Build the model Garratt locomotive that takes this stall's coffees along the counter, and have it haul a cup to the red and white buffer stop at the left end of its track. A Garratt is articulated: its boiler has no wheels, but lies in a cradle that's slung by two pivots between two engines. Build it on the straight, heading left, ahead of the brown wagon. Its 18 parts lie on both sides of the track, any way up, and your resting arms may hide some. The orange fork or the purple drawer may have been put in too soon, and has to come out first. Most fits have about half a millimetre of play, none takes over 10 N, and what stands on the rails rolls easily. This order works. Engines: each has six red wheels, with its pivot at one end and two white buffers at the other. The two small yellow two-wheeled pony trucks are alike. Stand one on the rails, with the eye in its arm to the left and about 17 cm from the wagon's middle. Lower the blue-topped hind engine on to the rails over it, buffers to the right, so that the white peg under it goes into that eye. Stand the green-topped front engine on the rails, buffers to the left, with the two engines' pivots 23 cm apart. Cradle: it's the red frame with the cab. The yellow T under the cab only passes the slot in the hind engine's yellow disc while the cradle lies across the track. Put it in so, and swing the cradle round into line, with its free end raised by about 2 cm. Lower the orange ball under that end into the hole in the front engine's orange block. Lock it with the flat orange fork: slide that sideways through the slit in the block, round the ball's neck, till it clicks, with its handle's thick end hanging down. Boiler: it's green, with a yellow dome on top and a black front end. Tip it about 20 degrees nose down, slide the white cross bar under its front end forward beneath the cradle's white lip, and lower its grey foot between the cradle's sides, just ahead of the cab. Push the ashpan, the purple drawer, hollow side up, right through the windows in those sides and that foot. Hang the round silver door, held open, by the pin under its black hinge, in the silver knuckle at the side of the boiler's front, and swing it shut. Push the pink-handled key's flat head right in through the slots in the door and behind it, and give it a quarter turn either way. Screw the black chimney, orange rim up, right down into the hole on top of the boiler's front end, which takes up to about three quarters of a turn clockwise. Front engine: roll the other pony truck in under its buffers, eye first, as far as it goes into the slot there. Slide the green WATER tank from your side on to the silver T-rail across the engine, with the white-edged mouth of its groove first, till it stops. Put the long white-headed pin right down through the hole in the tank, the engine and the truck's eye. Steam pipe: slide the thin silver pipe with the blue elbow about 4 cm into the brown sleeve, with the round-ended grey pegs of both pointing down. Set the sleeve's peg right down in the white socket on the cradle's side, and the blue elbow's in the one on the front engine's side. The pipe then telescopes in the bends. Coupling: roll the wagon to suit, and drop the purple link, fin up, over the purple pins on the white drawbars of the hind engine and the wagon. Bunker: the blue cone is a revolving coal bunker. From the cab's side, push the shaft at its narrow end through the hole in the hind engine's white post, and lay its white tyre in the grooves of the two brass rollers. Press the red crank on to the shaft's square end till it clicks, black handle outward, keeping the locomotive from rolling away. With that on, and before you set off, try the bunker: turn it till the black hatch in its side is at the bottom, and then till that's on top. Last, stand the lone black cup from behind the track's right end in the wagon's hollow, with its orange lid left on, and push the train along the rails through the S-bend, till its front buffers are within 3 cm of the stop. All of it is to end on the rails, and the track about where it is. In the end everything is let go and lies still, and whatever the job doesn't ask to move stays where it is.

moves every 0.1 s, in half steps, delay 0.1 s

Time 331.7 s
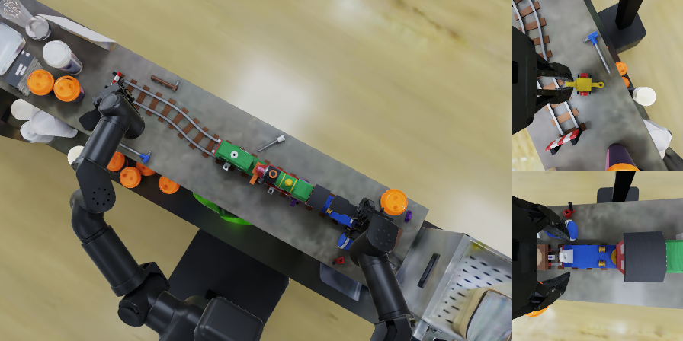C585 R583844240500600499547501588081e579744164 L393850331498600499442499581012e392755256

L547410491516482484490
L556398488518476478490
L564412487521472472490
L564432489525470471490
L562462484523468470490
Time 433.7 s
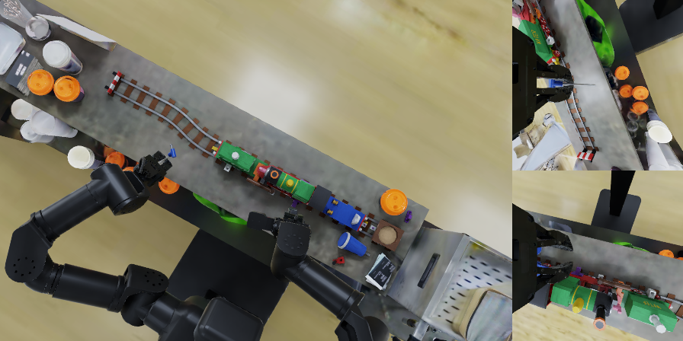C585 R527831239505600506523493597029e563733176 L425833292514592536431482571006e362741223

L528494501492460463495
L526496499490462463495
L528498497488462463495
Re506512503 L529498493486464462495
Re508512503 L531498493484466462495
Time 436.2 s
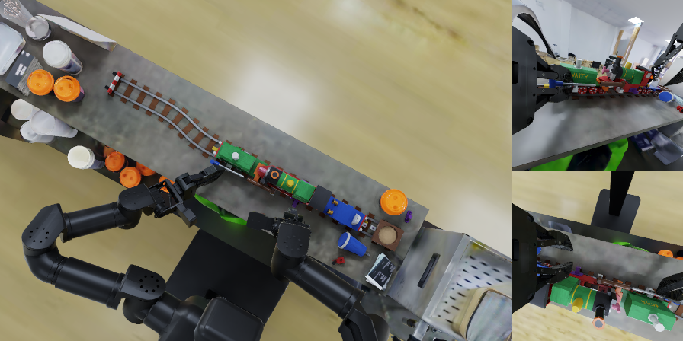C585 R526831239505600506523493597029e565736176 L472843284580541543480587454006e356765226

L504498498
L504498498
L502498498
L502498498
hold
L502498498
L502496500
L502498500
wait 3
L503494494
L501488490496498498495
L501490492
L498494500
L500496502
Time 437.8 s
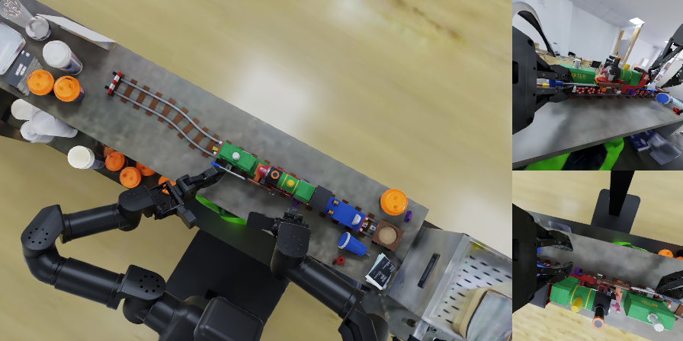C585 R526831239505600506523493597029e565736176 L473842282580541543481586452006e356764225

L500496502
L500496502
L500496502
L500496502
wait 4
L506500499
L513502495
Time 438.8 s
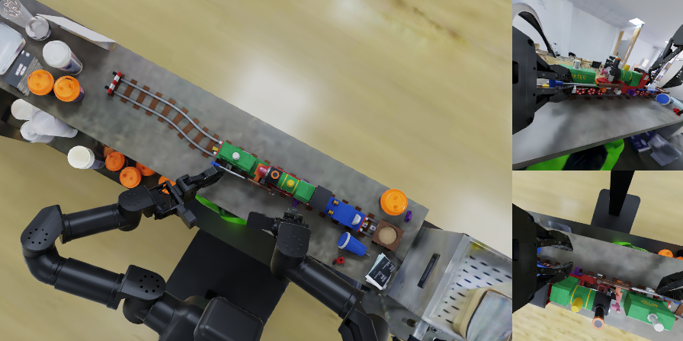C585 R526831239505600506523493597029e565736176 L473841283580541543482586453006e356764225

L517502490
L515500490
L513500491
L513502491
L515496490502502502495
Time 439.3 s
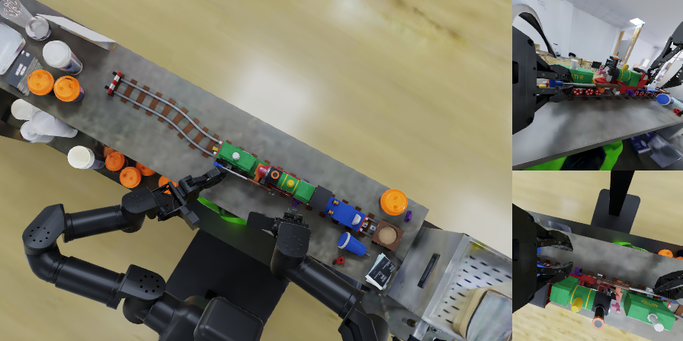C585 R526831239505600506523493597029e565736176 L476841282580541544482586453006e357766227

L517490490503502506495
L521484488505502509495
L523480488505502509495
L526480487505502509495
L528480487507502509495
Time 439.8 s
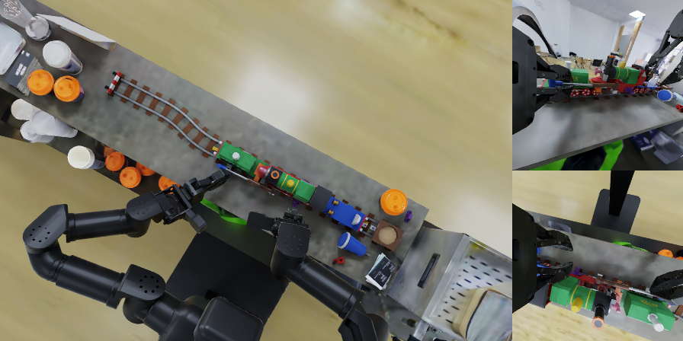C585 R526831239505600506523493597029e565736176 L479838280576546546474586456006e357767228

L526486485503502506495
L520492486
L511496493
L509498495
L509500495
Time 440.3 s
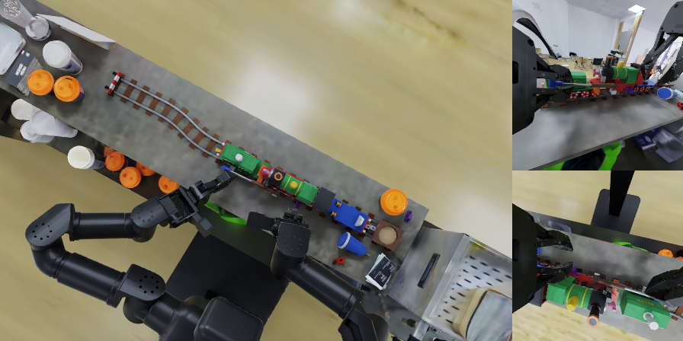C585 R526831239505600506523493597029e565736176 L482836278575547546472586458006e358769230

L509500495
L507500495
L507500495502502500495
L509500495
L507502495
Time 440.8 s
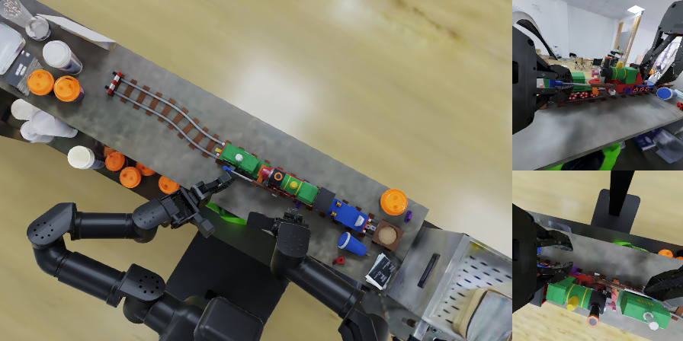C585 R526831239505600506523493597029e565736176 L484836278575547546472586459006e359770231

L507502495
L507502493
L509502493500500502495
L509502493
L507502493
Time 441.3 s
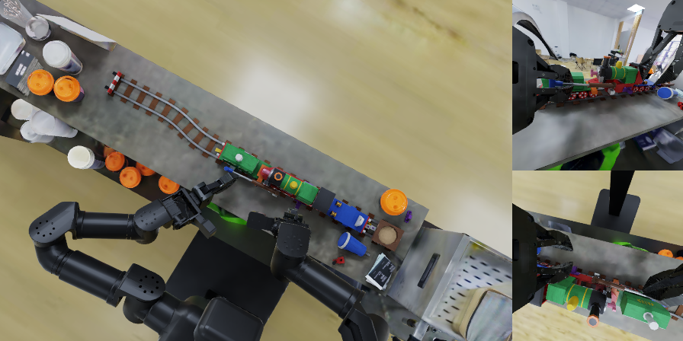C585 R526831239505600506523493597029e565736176 L485836277575547547471586459006e359771232

L505502494
L502504496
L502504496
L502502496
L502502496
L502502496
L502502498
L502502498
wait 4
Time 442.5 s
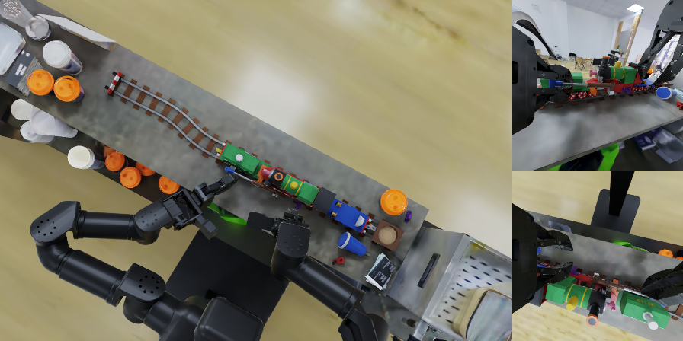C585 R526831239505600506523493597029e565736176 L485836277575547546471586459006e360772232

hold
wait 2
L502502498
L504502498
L504502498
L504500498500502500495
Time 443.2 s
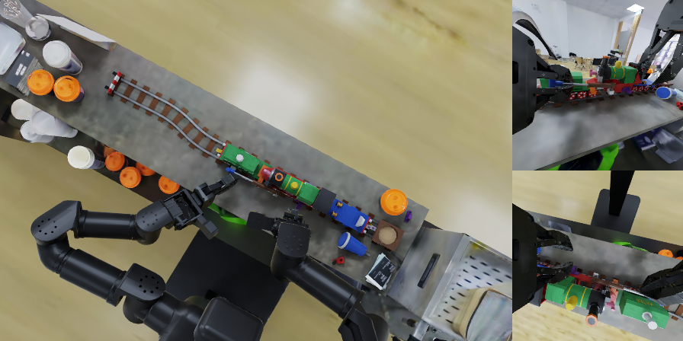C585 R526831239505600506523493597029e565736176 L486836277575547546471586459006e360773233

L504500498
L506502499
L506502497500502500495
L504500498
L504500496
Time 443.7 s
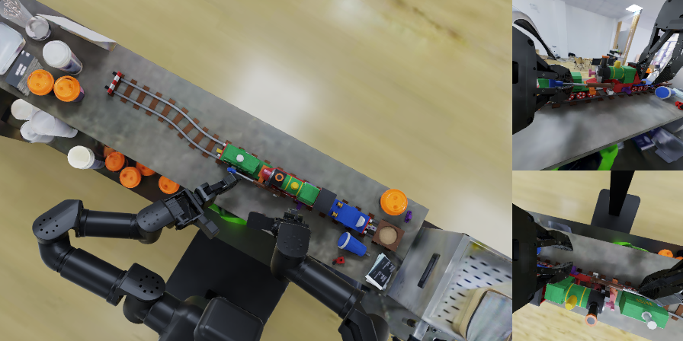C585 R526831239505600506523493597029e565736176 L487836276576547545470586459006e360774234

L506500497502502502495
L506500497
L507502495
L507500495
L505500494
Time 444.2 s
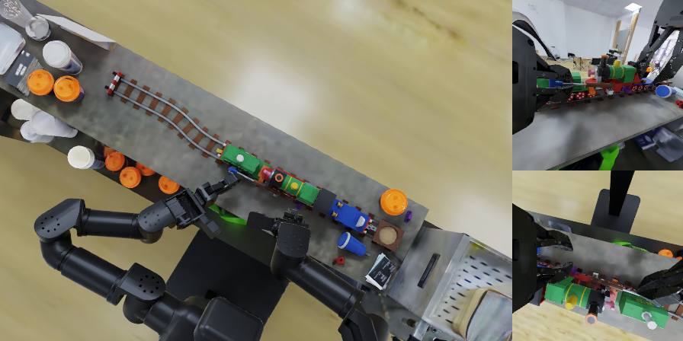C585 R526831239505600506523493597029e565736176 L488836276575548545469586460006e361775234

L502500496
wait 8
L502500498
L502500496500502500495
L502500496
L502500500502502500495
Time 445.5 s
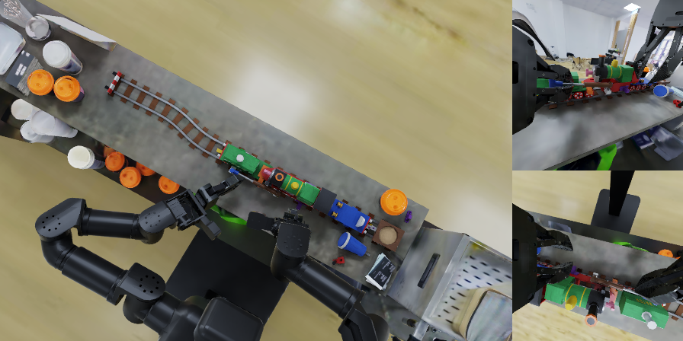C585 R526831239505600506523493597029e565736176 L489836275576548544469586460006e361775235

hold
hold
L498500504
L498500504
hold
L498500504
L498500504
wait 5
L498504502496500496495
L498506504495502493495
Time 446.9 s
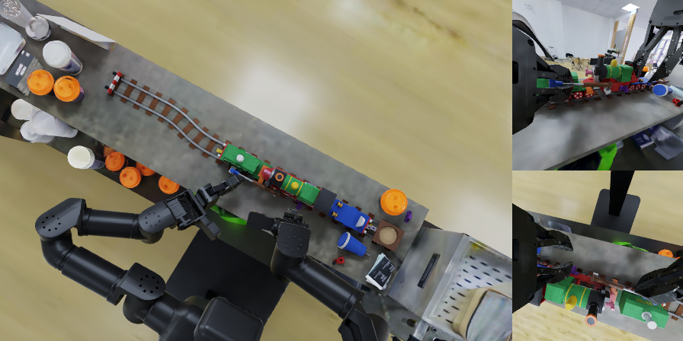C585 R526831239505600506523493597029e565736176 L490836275577547543470587461006e361775234

L495508506
L496508504496500498495
L498508500496500496495
L498508502496498496495
L498508500498498496495
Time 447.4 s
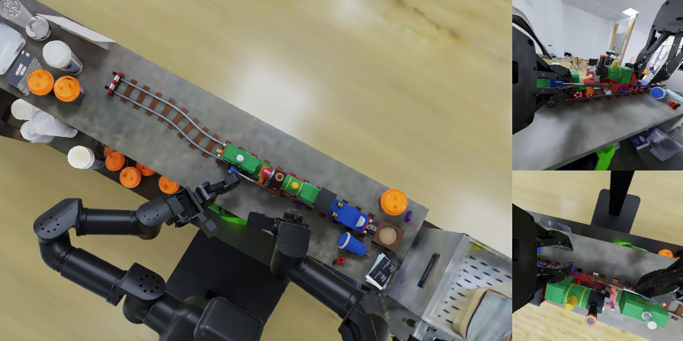C585 R526831239505600506523493597029e565736176 L489838276579545542473587458006e361774234

L500504496
L499504494498498500495
L500504496498500500495
L502502500
L502502502500504500495
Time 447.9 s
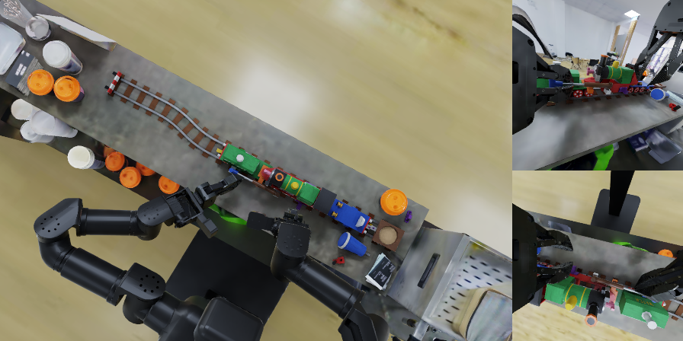C585 R526831239505600506523493597029e565736176 L489838276579544542474587457006e360774234

L502502504
L500502502500500498495
L498502500
L498504498498498498495
L498506500498500498495
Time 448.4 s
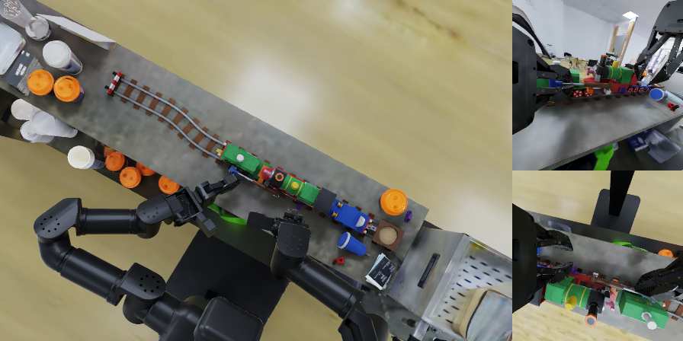C585 R526831239505600506523493597029e565736176 L489839276580543541475587457006e360774233

L500506500498500496495
L498506500496500496495
L498506500
L500504500
hold
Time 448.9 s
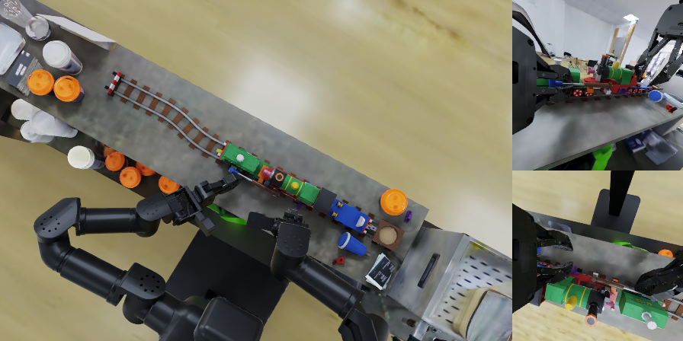C585 R526831239505600506523493597029e565736176 L488840276581542540477587456006e360774233

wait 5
L500500500500500500514
hold
L500500500500500500517
L500500500500500500511
L500500500500500500506
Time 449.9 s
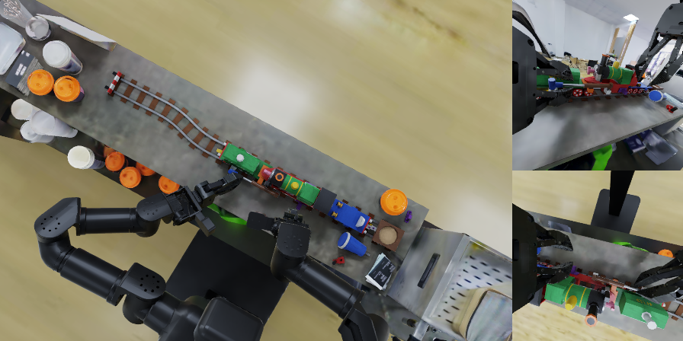C585 R526831239505600506523493597029e565736176 L488840276581542540477587456022e360774233

hold
hold
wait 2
L492496497
L487492495
L477488488
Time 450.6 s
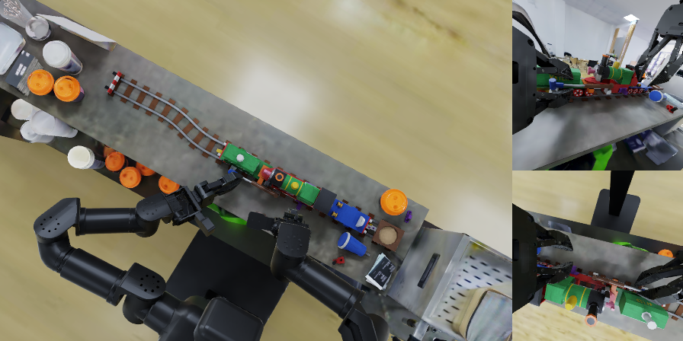C585 R526831239505600506523493597029e565736176 L487839276581542541477587456024e360772232

L472484481
L474486483
L479490488
L489494493
L496498496
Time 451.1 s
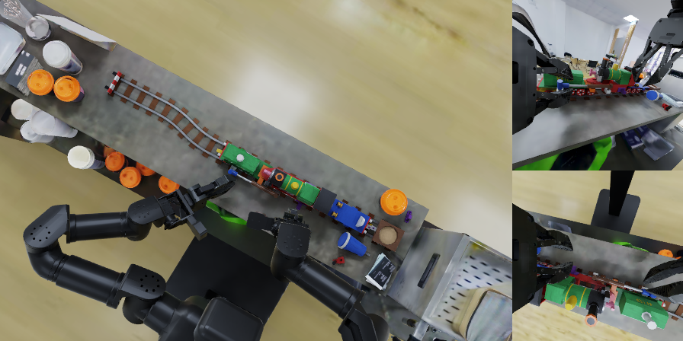C585 R526831239505600506523493597029e565736176 L482837274581542541477587456024e357766228

L500498496
L500498496
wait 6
R502482500
R502462500500502502500
R511434507503506506500
R519418510503506508500
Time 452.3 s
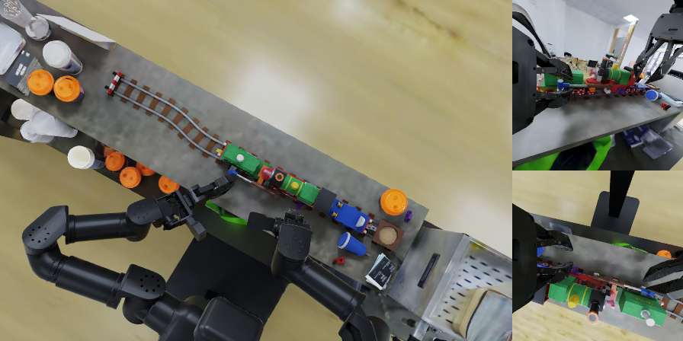C585 R527826238503600505524494597029e566734174 L482837273581542540477587456024e357765227

R560426519505510513517
R596444524504514515517e553512441
R624474523502518516528e562534444
R622494523502514516520
R623516519500514516526
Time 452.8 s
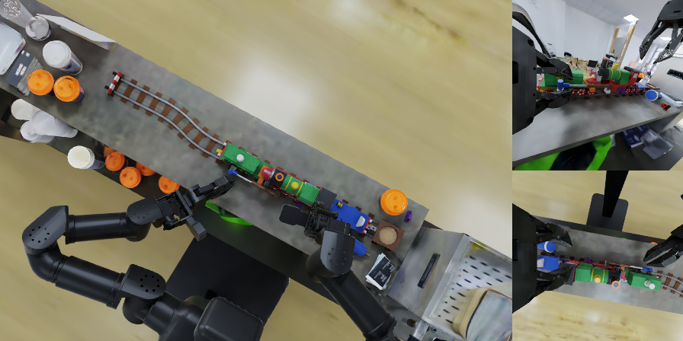C585 R545813243492599508532495594051e575735163 L482837273581542540477587456024e357765227

R617526518502516516518
R591550512500514516519
R570568507501512514512
R534588502499510510508
R514596499499508508500e522566504
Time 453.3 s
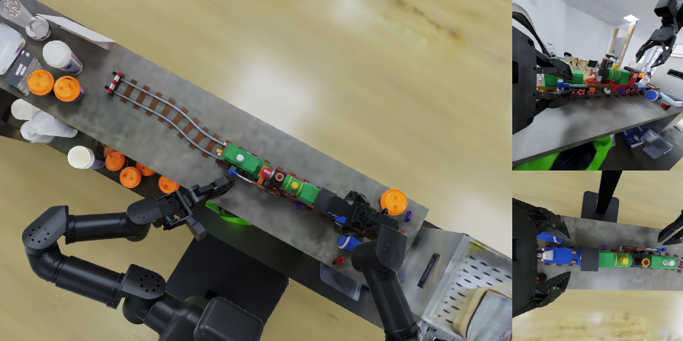C585 R567823248481597512542497591078e583746158 L482837273581542540477587456024e357765227

R488592503497504508500e514562516
R473584511499504508500
R470564513
R475548511
R487526509
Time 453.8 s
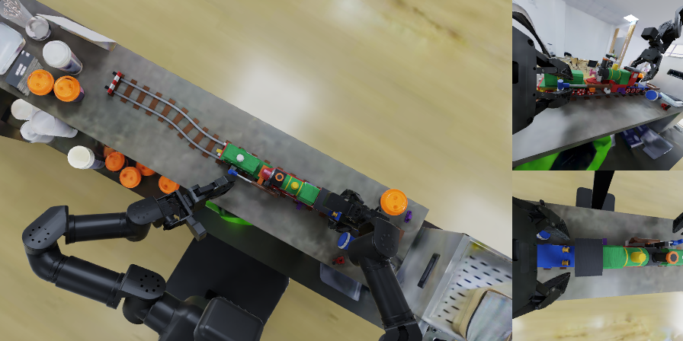C585 R565843250477597512546500589080e585757161 L482837273581542540477587456024e357765227

R494510503
hold
R498498504
R498498504
R498498502
R496498502
R496498502
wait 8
R496516502
R492532503500502500500
